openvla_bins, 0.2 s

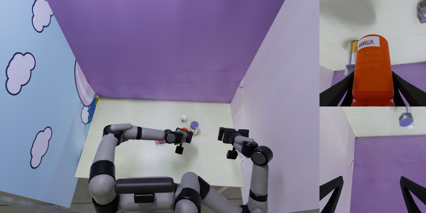R 355 122 949, 9 -25 96, -99 -9 7, 89. L 152 171 1180, 17 0 99, -95 -26 16, 53. Camera 1212, -1 -55 -83

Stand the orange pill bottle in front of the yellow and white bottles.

128 128 128 128 128 128 255 140 131 133 128 129 130 119
